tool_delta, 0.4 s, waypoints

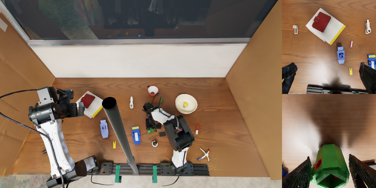R 74 986 361, 2 100 -2, 100 -2 4, 61. L -362 651 338, -3 86 52, 100 -1 7, 97. Camera 1017, -1 83 55, 100 1 0

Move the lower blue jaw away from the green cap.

R507497476500501499501 L500500499500502500500
